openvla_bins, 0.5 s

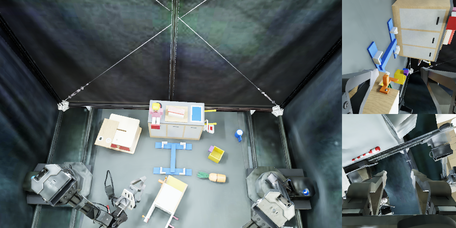R -41 571 990, -96 15 24, -8 67 -74, 39. L -121 305 1110, 48 -59 65, 13 -69 -72, 64. Camera 1245, 2 -44 -90

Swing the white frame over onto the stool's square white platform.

157 116 174 173 133 184 156 143 140 123 121 142 153 255
